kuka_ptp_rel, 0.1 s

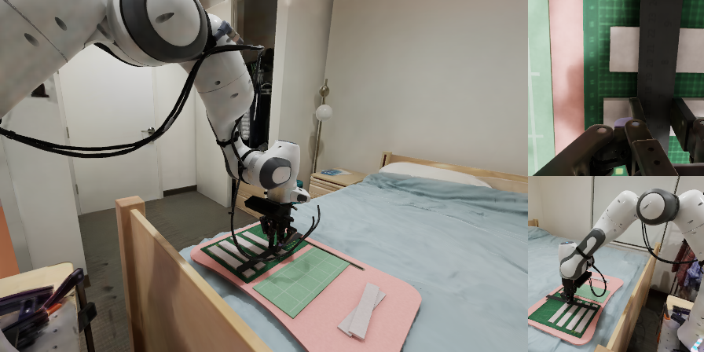R joints 1 44 4 -101 -3 144 -2, 647 56 41, -2 2 -100, -16 99 2, 26. Camera 156 -421 458, 64 72 -26, 76 -65 7

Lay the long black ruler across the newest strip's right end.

PTP_REL {A1 -0.22, A2 0.01, A3 0.22, A4 -0.01, A5 -0.33, A6 0.06, A7 0.16}
GRIP(0.0)
